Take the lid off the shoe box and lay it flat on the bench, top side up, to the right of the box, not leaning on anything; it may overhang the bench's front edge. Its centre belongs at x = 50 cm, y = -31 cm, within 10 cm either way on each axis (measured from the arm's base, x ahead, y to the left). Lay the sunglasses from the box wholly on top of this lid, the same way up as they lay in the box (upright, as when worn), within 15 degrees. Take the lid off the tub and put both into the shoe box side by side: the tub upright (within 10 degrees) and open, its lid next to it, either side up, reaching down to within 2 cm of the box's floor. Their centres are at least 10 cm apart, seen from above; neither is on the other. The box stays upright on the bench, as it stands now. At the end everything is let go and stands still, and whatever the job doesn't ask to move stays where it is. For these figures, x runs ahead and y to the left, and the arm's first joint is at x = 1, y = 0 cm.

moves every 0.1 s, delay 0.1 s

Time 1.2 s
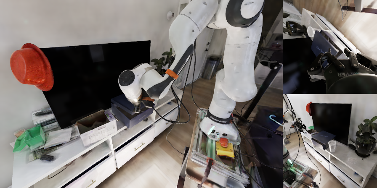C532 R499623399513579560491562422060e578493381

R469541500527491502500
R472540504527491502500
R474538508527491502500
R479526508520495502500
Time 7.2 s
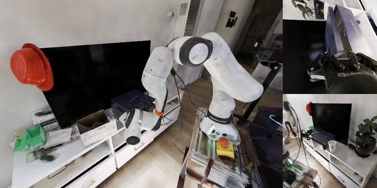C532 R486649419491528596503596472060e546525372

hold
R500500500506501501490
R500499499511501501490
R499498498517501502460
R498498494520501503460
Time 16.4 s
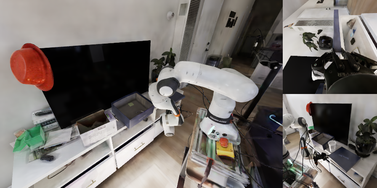C532 R574682482515493599502600507029e540571398

R504506500
R502503501
R500500500
hold
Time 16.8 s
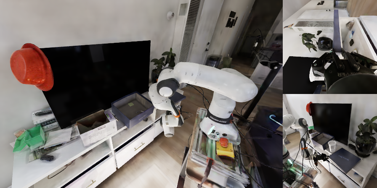C532 R576684482516492598504600507029e540573399

R498499499
R499499499
hold
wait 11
R499499500499500500525
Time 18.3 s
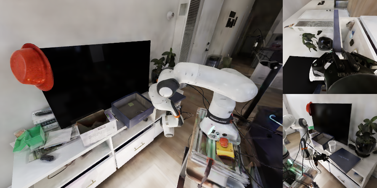C532 R575684482516492598504600508029e540573399

R499499500499500500525
R499499500499500500525
R499500499499500500518
R499501499499500500509
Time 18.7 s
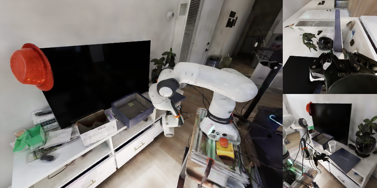C532 R575683482516492598504600508054e540572399

hold
R500502500
R500503500
R500503500
R500503500
R500503500
R500502501
R500503492
R500503484
R498498474498500501500
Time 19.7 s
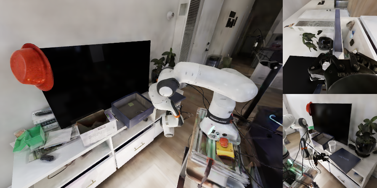C532 R575684480516493598504600507054e540571398

R498491468497501501500
R495475468492501503472
R494461471488502504472
R493445477483503506474
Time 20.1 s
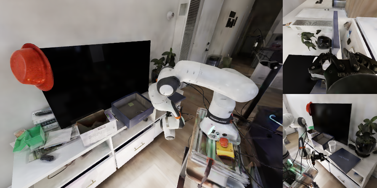C532 R573682471515499599504600500042e540563395

R492433483478503507484
R489429485474503507494
R488428486472503507500
R484435485472504507500
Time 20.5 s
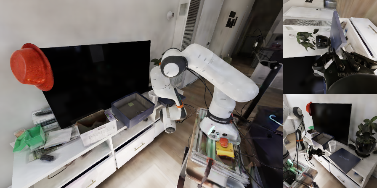C532 R567667466516521596498598479026e546534395

R479443484472504507500
R473453483473503507500
R468462483475502506500
R478473489483501505500
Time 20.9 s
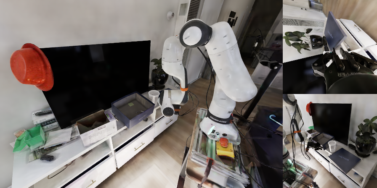C532 R558653460516548586491588453026e564506396

R478477489484502504500
R477481487482503504500
R478485488484503503500
R472481490483503504500
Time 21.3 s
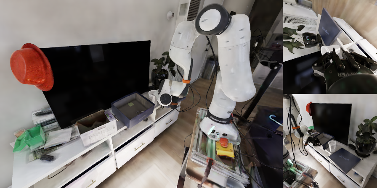C532 R550648455514563576488578438026e577495395

R467480490481504504500
R471483493484503504500
R465485497482503505500
R461490498480503505500
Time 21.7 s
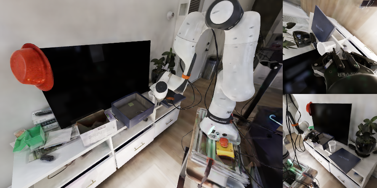C532 R541643451512576563484565425026e585491395

R455496503477503505500
R450501509476503506500
R463503512483502505500
R463509514483502504500
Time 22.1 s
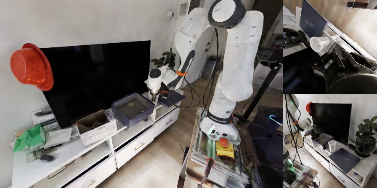C532 R529640450509589544480545413026e587490396

R460515513481503504500
R466516512484502503500
R462516514484502504500
R464517514484502504500
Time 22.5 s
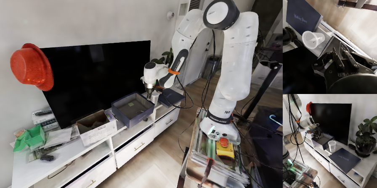C532 R520642451506596528477529407026e585492401

R463516513484502504500
R472514513489502503500
R476513512490502502500
R479513509490502501500
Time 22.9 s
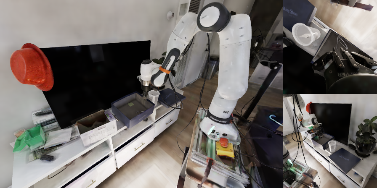C532 R512644453502599516476516404026e582496406

R480511508490502501500
R482510509491503500500
R485509509492503499500
R486509508492503499500
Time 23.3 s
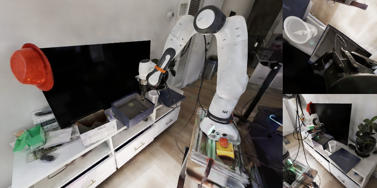C532 R508645454500600509476508403026e581498410

R487509507492502499500
R487509506492502500500
R489508506493502499500
R492507506495503499500
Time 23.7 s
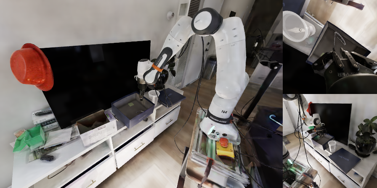C532 R505645454499600504476503403026e580500412

R494507505496503499500
R496506504496502499500
R497506504497502499500
R498505504497502498500
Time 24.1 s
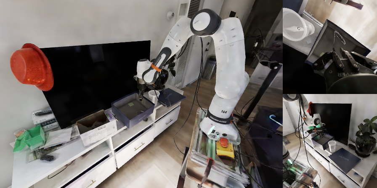C532 R504646454499600503476502403026e580501413

R498505505497503498500
R497505504497502499500
R497504503
R499503502
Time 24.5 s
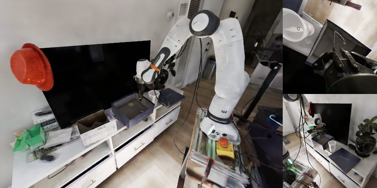C532 R503647456500600500474500403026e579502415

hold
hold
R500498499
R501498499
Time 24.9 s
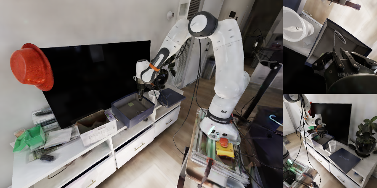C532 R503648456500600499474499404026e579503416

R501498499
R501498500
R501498500
R502498500
R501498500
R501498500
R502498500
R502498499
R502499499
R502499499
